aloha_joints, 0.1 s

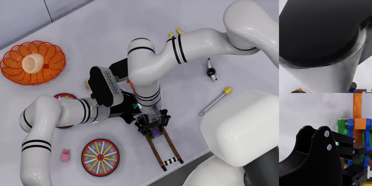R joints 90 116 -146 -44 -84 -76 -110, 240 35 71, -23 2 -97, -14 -99 1, 25. L joints -40 -92 123 60 74 65 267, 315 37 94, -9 -70 -71, -99 12 1, 19. Camera 14 224 1205, 28 -17 -94, -53 -85 0
[-0.699, -1.608, 2.151, 1.053, 1.300, 1.140, 4.668, 0.30, 1.576, 2.018, -2.550, -0.771, -1.462, -1.324, -1.928, 0.39]

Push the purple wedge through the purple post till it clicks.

[-0.686, -1.577, 2.140, 1.084, 1.292, 1.148, 4.658, 0.40, 1.579, 1.992, -2.537, -0.795, -1.443, -1.352, -1.925, 0.48]
